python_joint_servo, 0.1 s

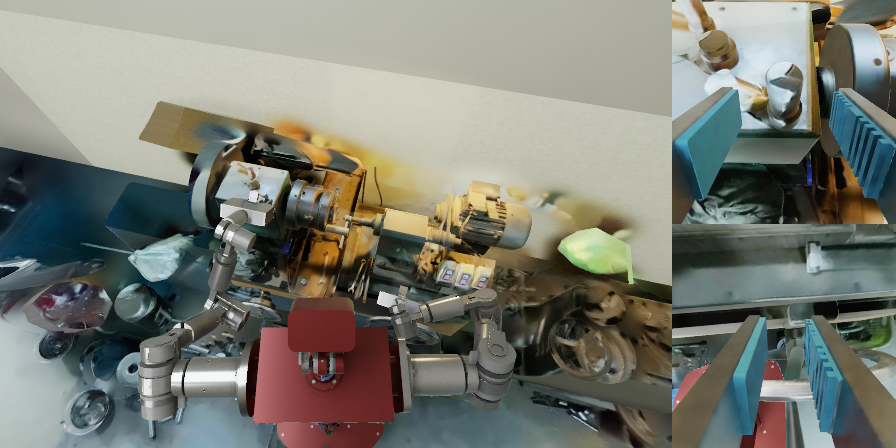R joints 148 -68 -17 115 32 -96 -59, 309 -270 80, 35 -21 -91, -34 -94 9, 20. L joints -121 -101 117 -108 8 94 -14, 584 225 342, 72 -18 -67, -24 -97 0, 49. Camera -92 -20 1406, 48 -1 -88, -1 -100 0
right.servo_j([2.585, -1.191, -0.294, 2.014, 0.564, -1.682, -1.024])
right.gripper.move(0.020)
left.servo_j([-2.115, -1.766, 2.049, -1.886, 0.134, 1.647, -0.238])
left.gripper.move(0.049)

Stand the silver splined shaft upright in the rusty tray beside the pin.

right.gripper.move(0.019)
left.servo_j([-2.117, -1.761, 2.052, -1.842, 0.132, 1.605, -0.245])
left.gripper.move(0.047)
